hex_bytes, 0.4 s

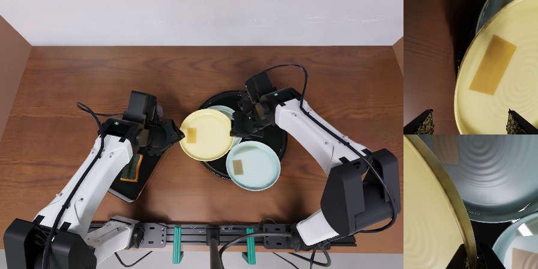R 96 683 249, -43 90 -1, 90 43 -2, 4. L -87 654 220, 44 87 21, 79 -49 37, 49. Camera 797, -1 94 34, 100 1 0

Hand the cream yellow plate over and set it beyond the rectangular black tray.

7FA7F8800800800800FFF7FE8078BD8017F680B77B
